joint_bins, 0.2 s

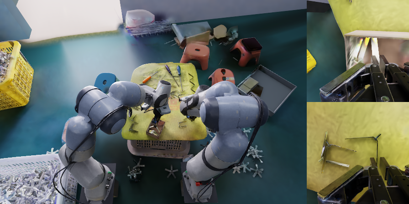R joints 22 2 -24 -158 5 156 152, 366 -317 38, -7 3 -100, 36 -93 -5, 13. L joints -43 23 -2 -120 -10 120 77, 314 -50 59, -38 17 -91, 83 -38 -41, 10. Camera -190 -26 1188, 52 -1 -85, -2 -100 0

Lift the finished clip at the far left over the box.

128 129 129 127 130 130 127 41 128 128 128 126 128 130 128 0
